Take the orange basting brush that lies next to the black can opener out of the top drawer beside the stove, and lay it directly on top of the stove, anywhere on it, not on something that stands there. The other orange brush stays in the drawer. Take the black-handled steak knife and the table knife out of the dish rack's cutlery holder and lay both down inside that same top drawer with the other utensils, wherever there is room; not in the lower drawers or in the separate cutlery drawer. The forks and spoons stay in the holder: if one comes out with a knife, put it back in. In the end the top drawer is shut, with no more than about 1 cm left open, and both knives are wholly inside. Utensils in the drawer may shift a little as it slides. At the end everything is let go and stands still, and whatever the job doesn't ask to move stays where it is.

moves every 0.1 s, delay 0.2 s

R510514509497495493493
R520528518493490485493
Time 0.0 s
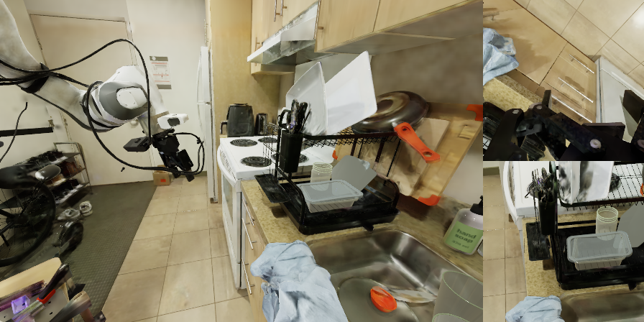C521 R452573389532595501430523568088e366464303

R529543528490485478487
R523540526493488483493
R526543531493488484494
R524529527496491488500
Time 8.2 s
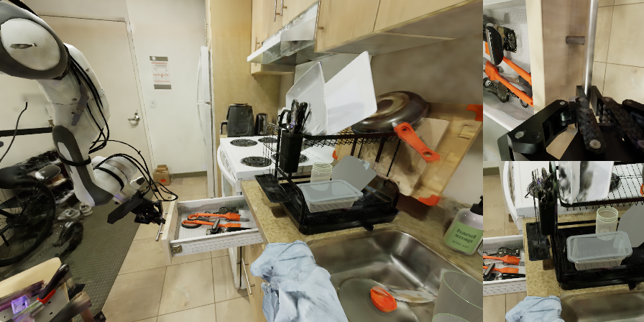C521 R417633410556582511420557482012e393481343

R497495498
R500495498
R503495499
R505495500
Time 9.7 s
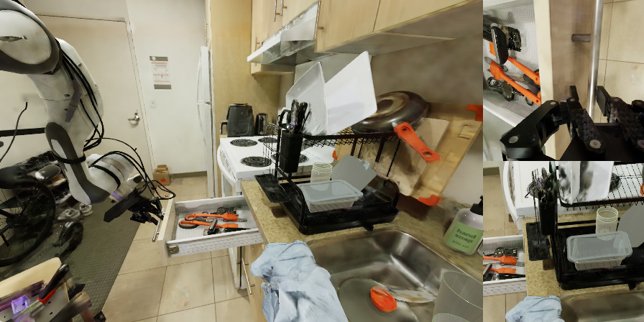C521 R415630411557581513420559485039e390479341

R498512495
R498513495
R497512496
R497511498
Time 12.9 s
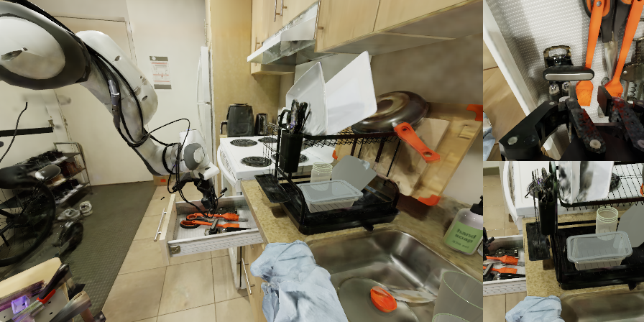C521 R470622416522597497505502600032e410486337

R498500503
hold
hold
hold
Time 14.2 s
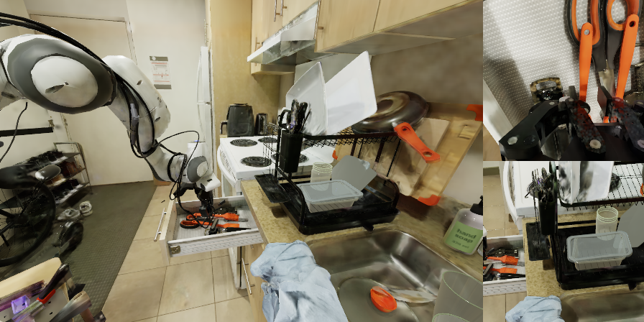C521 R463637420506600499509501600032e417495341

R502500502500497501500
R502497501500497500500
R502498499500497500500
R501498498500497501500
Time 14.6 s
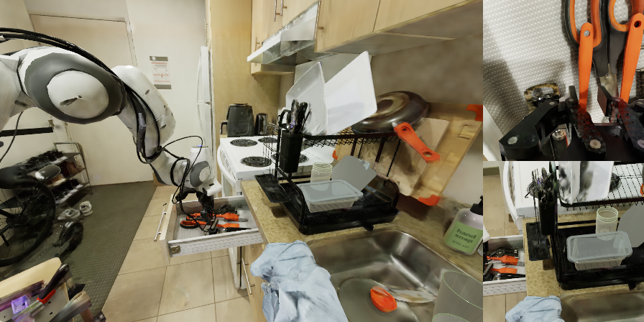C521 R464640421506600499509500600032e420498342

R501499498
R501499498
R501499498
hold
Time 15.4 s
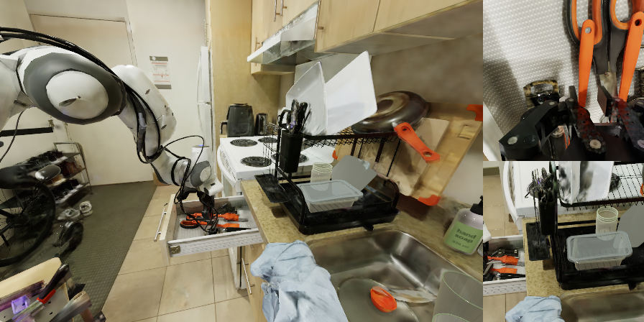C521 R464639420505600500507500600032e420498341

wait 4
R499505499
R500511499
R500517500
R500521500
R502517502
R505512504
R506506506501500497500
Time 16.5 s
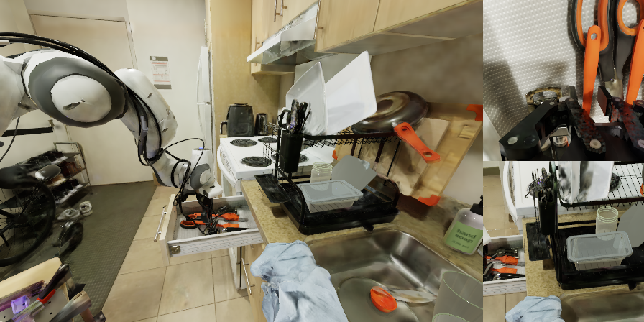C521 R462643419503600498507502600032e421500342

R507504506501500497500
R506503506501500497469
R506503505501500497469
R504503505501500497471
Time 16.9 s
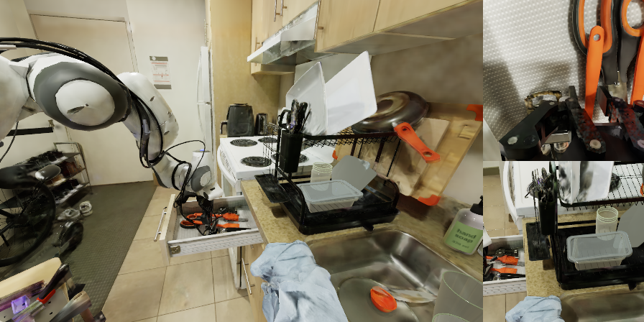C521 R463644419503600498507502600024e421501342

R503503503501500498481
R502502502501500498489
R501502500500501499490
R500502499500501500490
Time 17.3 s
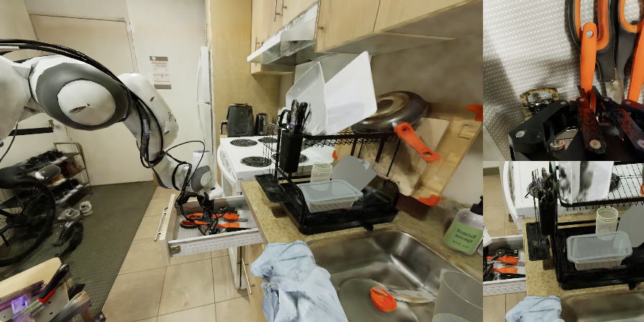C521 R464644420505600499506501600010e421501343

R500502499500501500490
R500502499
R500502499
R499502499
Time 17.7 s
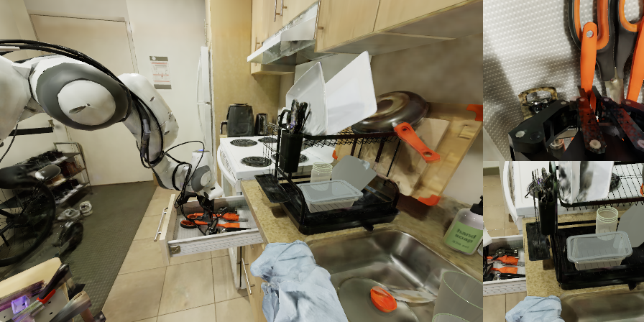C521 R464644420505600499507501600010e421501343

R499502499
R499502499
R499502499
R499502499
R499502499
R499502499
R499502499
R499502499
R499502499
R499502499
R499502499
R499502499
R499502499
R499502499
R498496508
R497491517
R497477524
R497464528
R496445527500500500490
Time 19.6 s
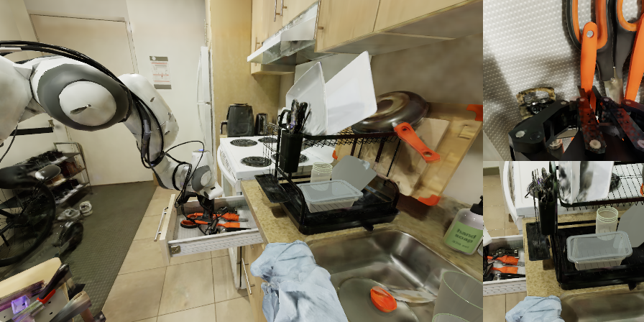C521 R464644423506600500507500600010e420501344

R494430526501500500490
R490414531504500498490
R486404534506499496490
R483401532506499495490
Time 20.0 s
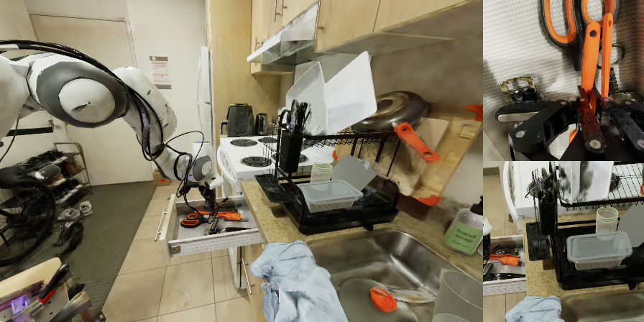C521 R466631432508600503507496600010e417498344

R482402529506500495490
R491409532509501495490
R501415535511501495490
R523435541515501496490
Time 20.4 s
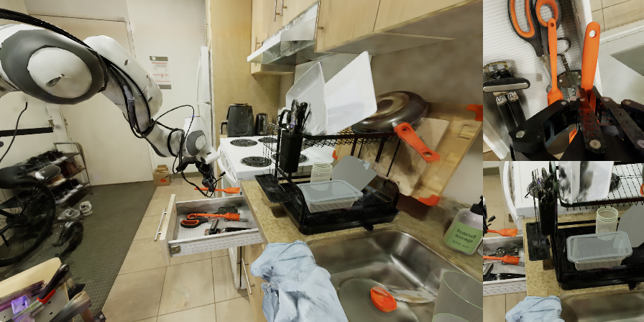C521 R464603447517597515506484599010e410489341

R541453546518501497490
R556469551521501498490
R565480555522500499490
R570485559523499499490
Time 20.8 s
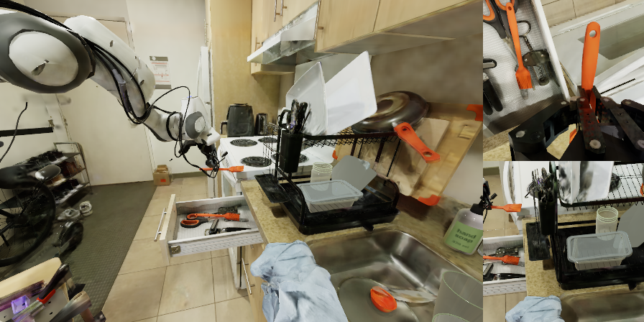C521 R473589459523593529507468595010e410490341

R571485562523498499490
R568487562522498499490
R564488561522498499490
R551499550517498499490
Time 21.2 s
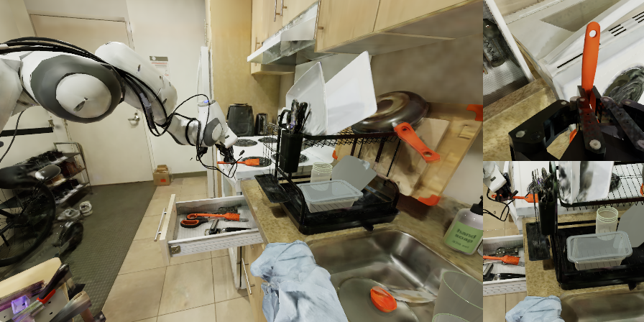C521 R496587475527582550507447584010e420505346

R541509539512498500490
R527513527508497500490
R518511521505497500490
R510505516504497500490
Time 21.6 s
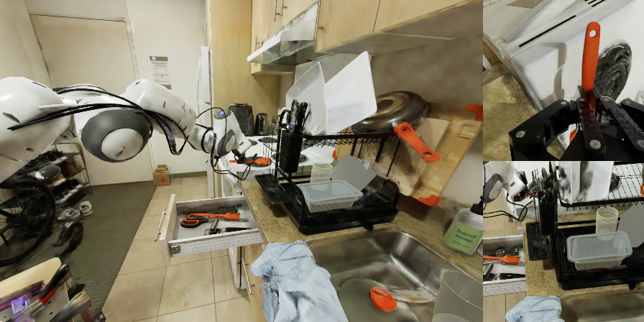C521 R506593483527577557507439579010e426519351

R505500512503498500490
R503493510503498500490
R501492506502498500490
R501492504
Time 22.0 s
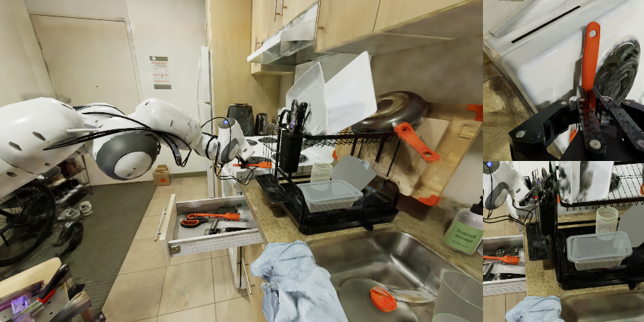C521 R509597486528576559506437578010e427527353

R500492503
R500493503
R500493503
R500493503
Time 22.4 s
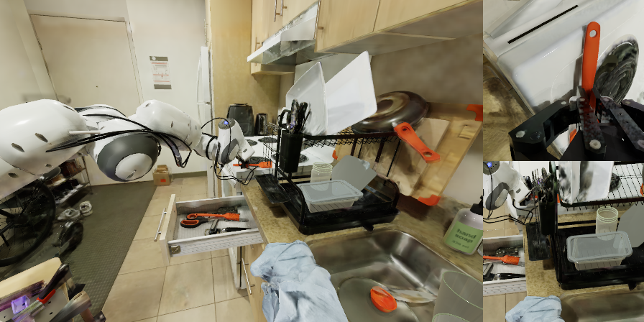C521 R509597486528575560506437577010e427528354

R500493502
R500493501
R500495500
R500498499
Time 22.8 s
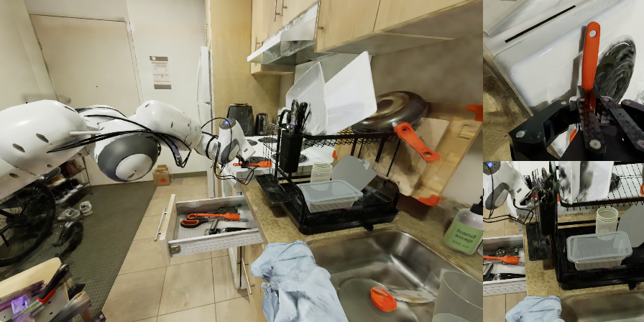C521 R509596487527574561505436576010e427528354

R499500499
hold
hold
hold
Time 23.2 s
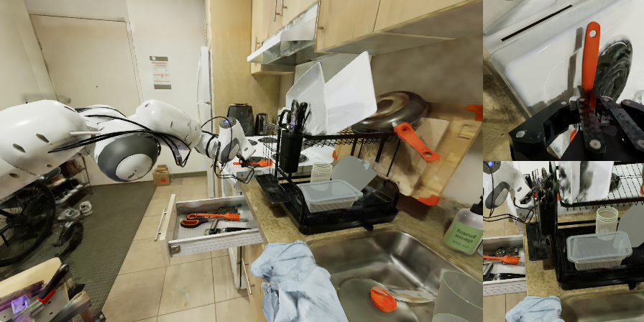C521 R509595487527575561505436577010e426528354

hold
hold
R500499499500500501518
R500499499500500501518
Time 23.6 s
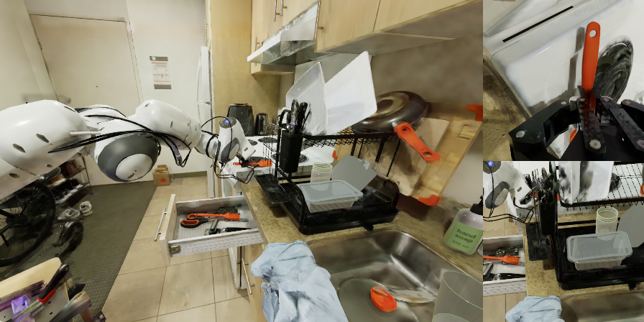C521 R509596487527575561505436577010e426528354

R501499499500500500518
R501500499500500500510
hold
hold
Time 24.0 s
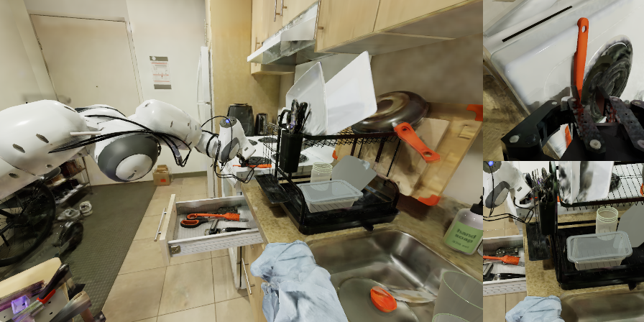C521 R509595487526575561505436577028e427527353

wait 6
R496484491
R492467482
R489447467497503496500
R485431454493506493500
R483425441488513487500
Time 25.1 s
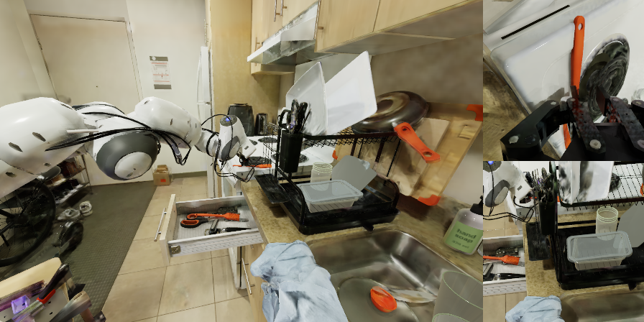C521 R509590485527574561504436576028e425521352

R483425430484519482500
R484428423481523479500
R484429420481525478500
R485429419482525478500
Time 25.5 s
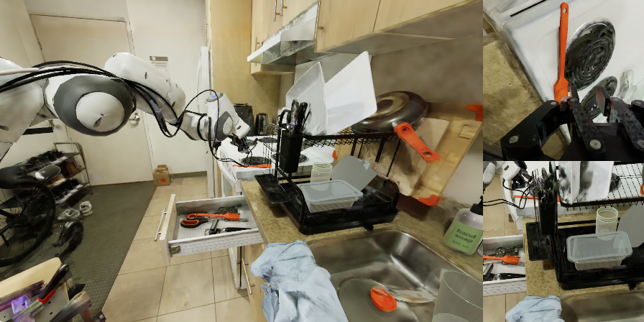C521 R506565471549576543503449586028e412498347

R485430420484525478500
R486431423484525478500
R486432427485524477500
R490433430485522477500
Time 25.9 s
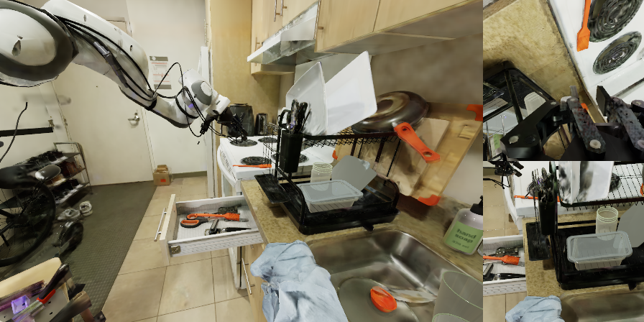C521 R504543450573567513515466593028e395482343

R495434432486521477500
R504438431486520477500
R512440430486518477500
R522447430487516478495
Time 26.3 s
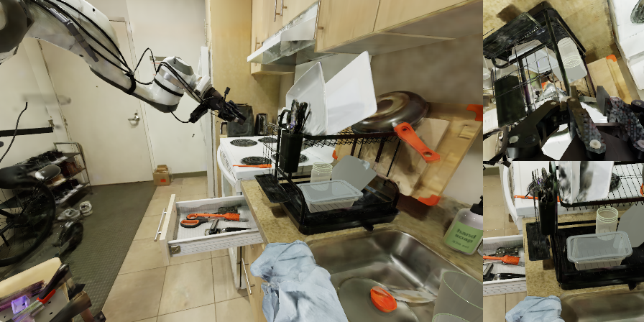C521 R503523430585549483530479593028e387476338

R529452431489515479495
R536458432490513481494
R539462434490511482500
R543472442492508485500
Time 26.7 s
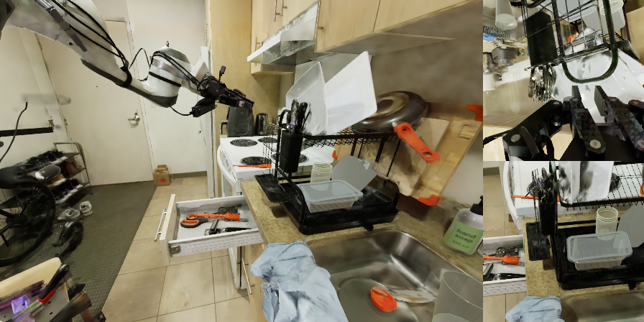C521 R512508408588529462543487589023e386475335

R546482449495506487500
R544493463498502491500
R541502476500499493500
R528504493501497495500
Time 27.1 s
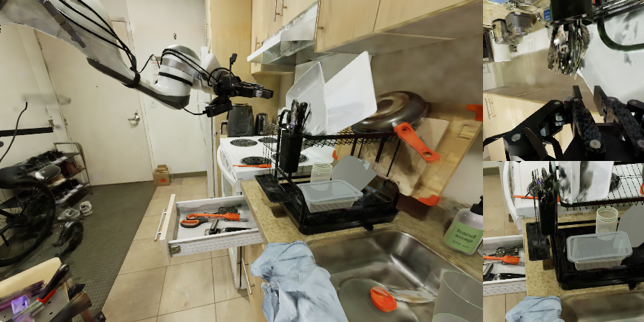C521 R523503391586518452551489585022e388474334

R517504504501496496500
R508501511501495496500
R505499514501495496500
R505497513502495496500
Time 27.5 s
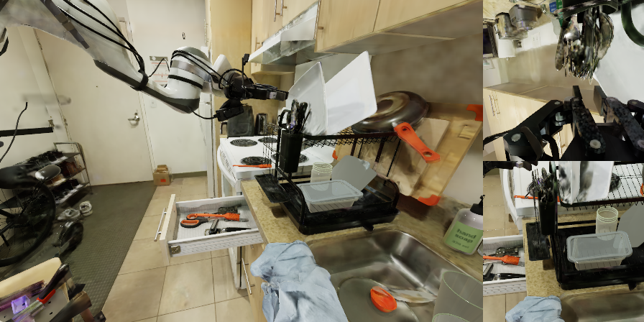C521 R529505386585517450552490585022e390475333

R505497513502495496500
R504498510501496497500
R503499506501497498500
R502500502
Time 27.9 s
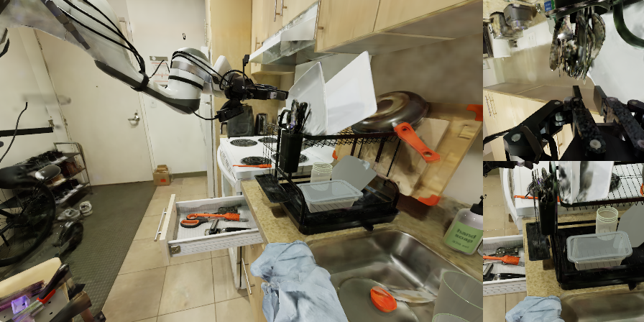C521 R530504389587515453549487586022e391475334

hold
hold
hold
hold
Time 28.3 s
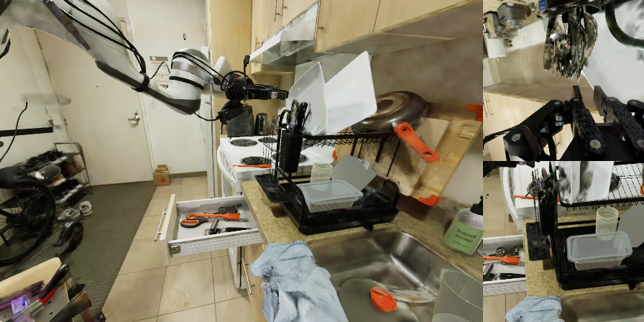C521 R531504389588515455547486587022e391475334

hold
R498501500
hold
hold
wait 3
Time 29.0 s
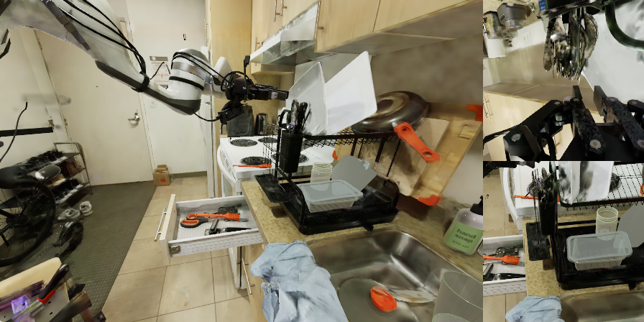C521 R531504389588515455547487587022e391475333

R510500494
R521501489
R526502488
R527503489
R520502495
R513500501
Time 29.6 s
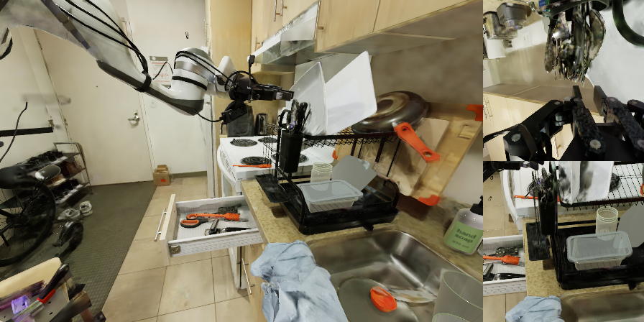C521 R535505385588515455547486587022e392475333

R508498505
R507498505
R506498504
R505499503
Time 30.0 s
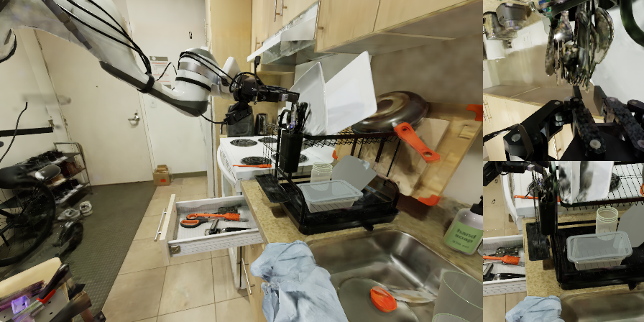C521 R537505385588515455547486587022e393476334

R503499502
hold
R500500500500500501478
R499500499500500501478
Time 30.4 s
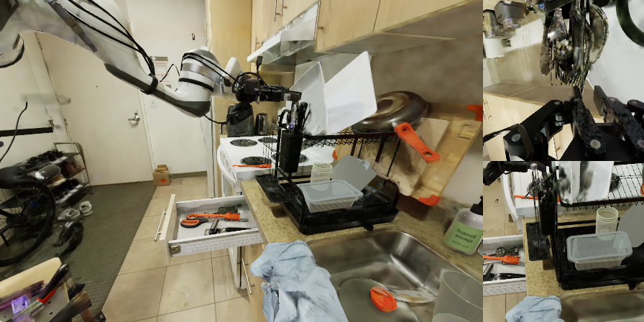C521 R539504386588514455547486587020e394477335

R499501499499500501481
R498501499499500501491
R498501499499500501495
R498501499500500501495
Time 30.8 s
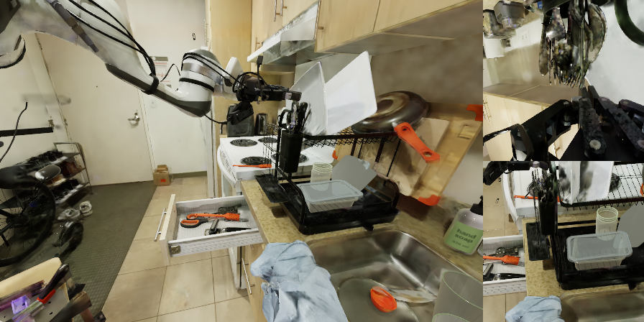C521 R539504386588514455547486587006e394477335

R498501499500500501495
R498501499
R498501499
R498501499
R498501499
R499501499
R499501498
R499501499
R499501499
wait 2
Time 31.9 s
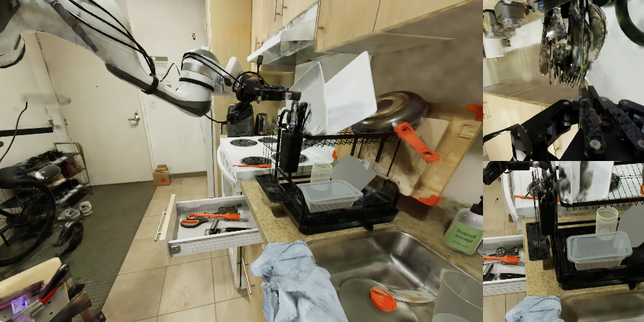C521 R539504386588515455547486587006e394477334

hold
R498491498
R497480497
R496470496
R496462496
R496453495
R496447494
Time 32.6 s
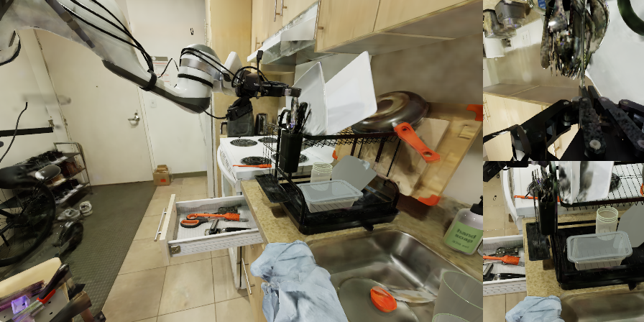C521 R538499385588516455547487587005e393475333

R495438493
R495432492
R494429492499503498495
R494428492499503498495
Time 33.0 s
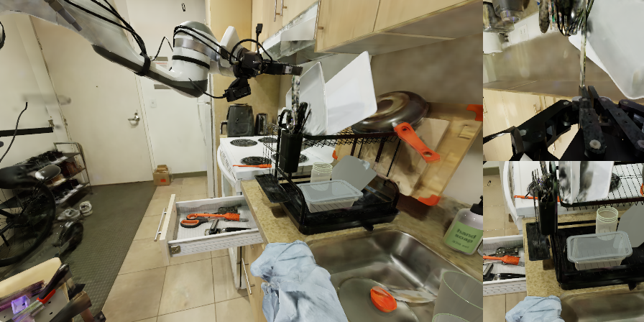C521 R537484383589516457546487588005e391473329

R488431494499503498495
R482435496499503498495
R476449500499503499495
R471462503499503499495
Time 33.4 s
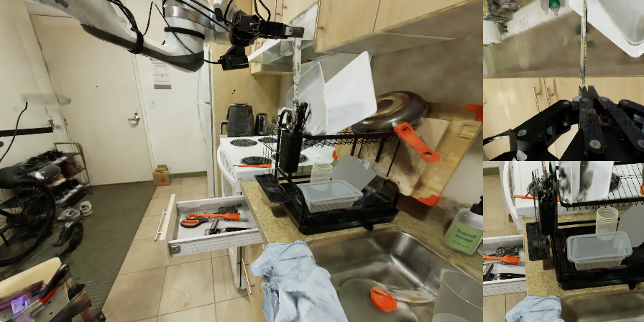C521 R533463381589516456546487588005e390472327

R478478503
R486489503500503499495
R494495500500503498495
R499496498499503498495
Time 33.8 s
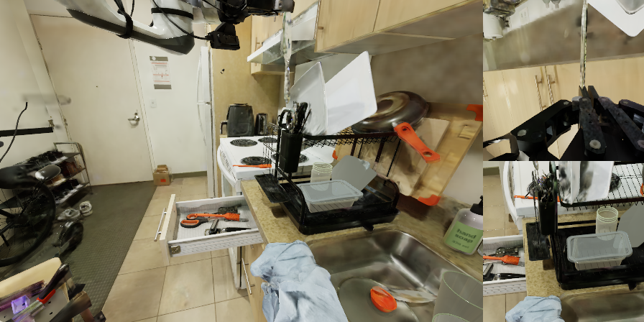C521 R526455382589516457546487588005e388471325

R499496498499503498495
R499496498499503498495
R500496499499502498495
R500496500
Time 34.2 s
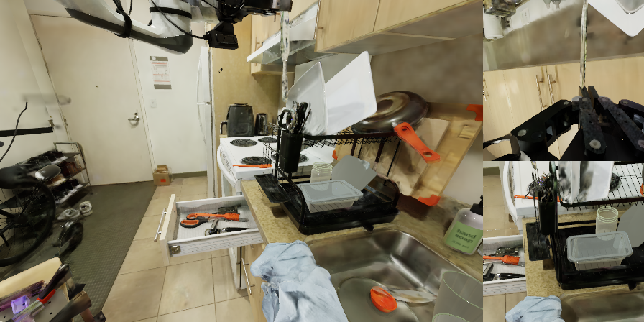C521 R526455382588516456546487588005e388471325

R501496501
R501496501
R502497501
R502498501
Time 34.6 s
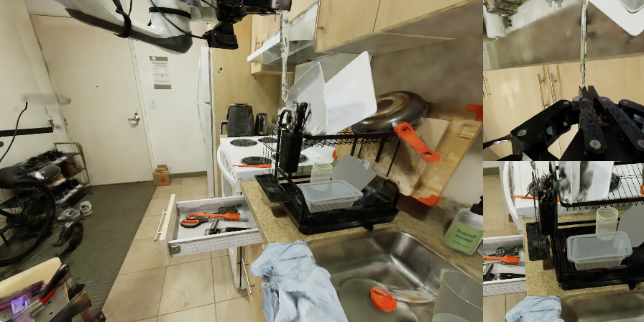C521 R526454382588516455547487587005e388471326

hold
hold
hold
hold
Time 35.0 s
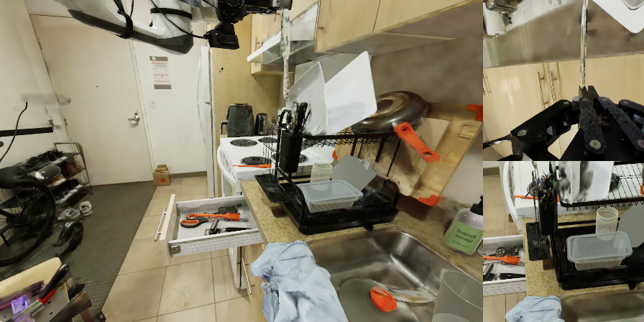C521 R526454382588514454547488587005e388471326

hold
R479500501500496507495
R458500503498491514495
R433507507496484524495
R416517509495478532495
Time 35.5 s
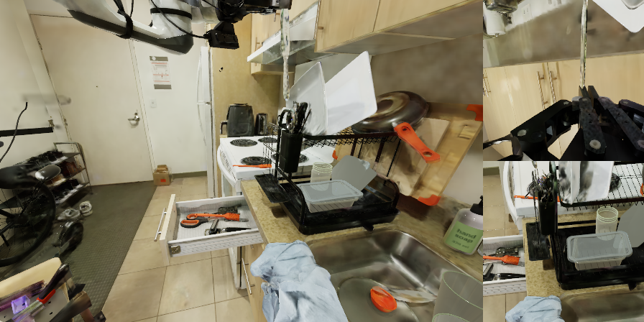C521 R522453384588518456546490588005e386470323

R421542514494475535495
R433565518494474536495
R453586522493476533495
R467597525493478530495
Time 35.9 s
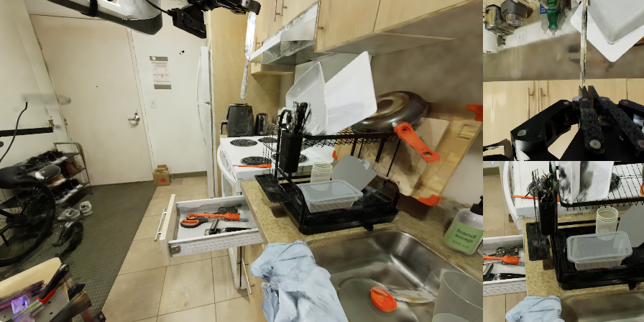C521 R503458390587542472530503595005e381467316

R476599530494478528495
R479597532495478527495
R481593531496478526495
R483590532496479526495
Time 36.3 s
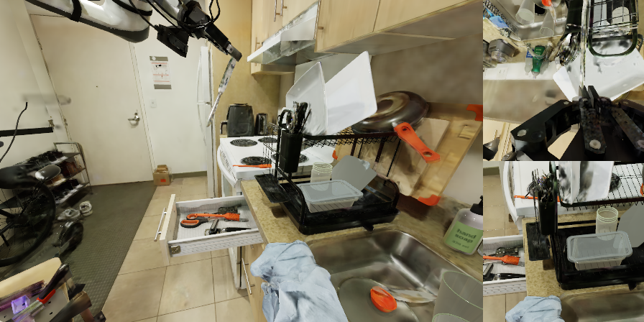C521 R495487399575565483509515598005e379466313

R483589532496479526495
R484589533497479526495
R485588534497479525495
R486588534498480525495
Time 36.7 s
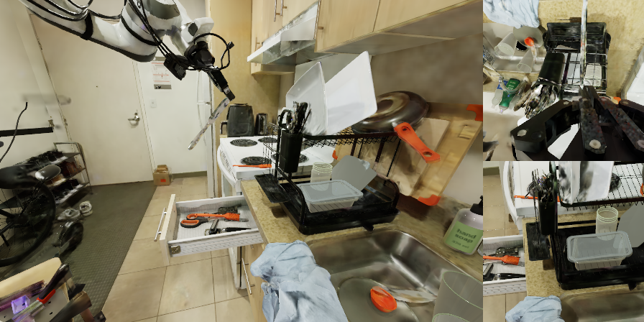C521 R489517409554584493484519597005e382468318

R486587535498480525495
R487586535498481525495
R488585536498481524495
R489583538499481524495
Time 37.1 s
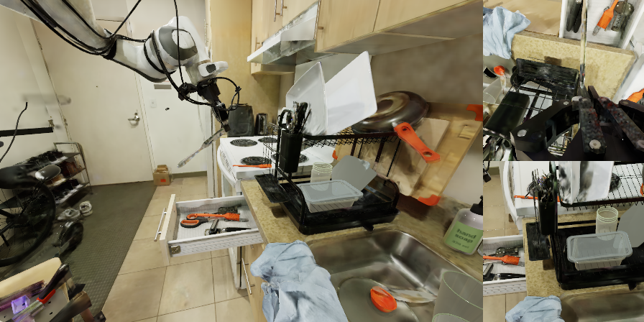C521 R484545418531595496462516591005e387472329

R491582538499483522495
R493583535500484521495
R495583529500487518495
R496583525500489516495
